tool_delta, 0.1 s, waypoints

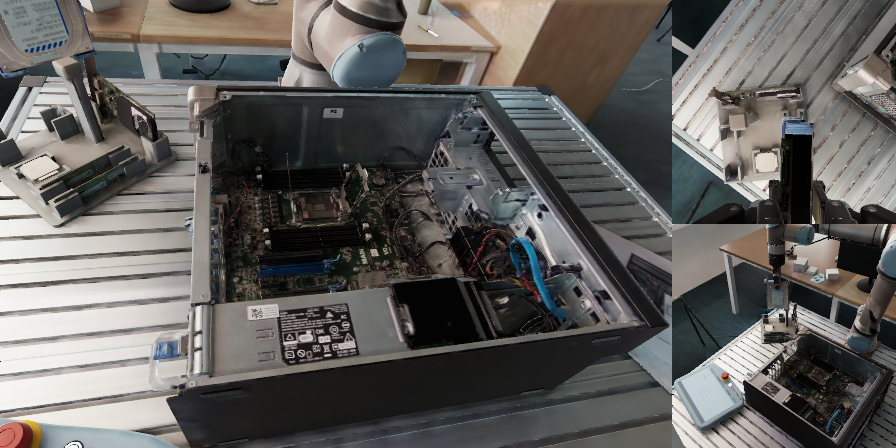R -323 158 489, 0 100 0, 73 0 -68, 25. Camera 493, 10 75 66, 99 -13 0

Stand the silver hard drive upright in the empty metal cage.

R534608499500500510475
